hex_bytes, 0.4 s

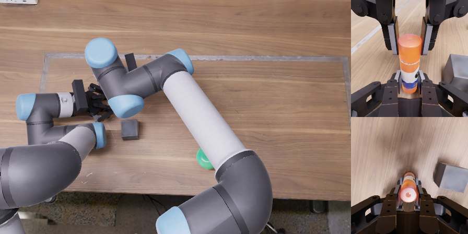R -174 1138 430, 0 100 1, 27 1 -96, 25. L -185 1205 427, 84 50 22, 26 0 -97, 25. Camera 1246, 0 95 30, 100 0 0

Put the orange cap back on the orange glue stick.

7F87FC7F280C7FC7F98E57FE7FD7FD8038097FC8C6
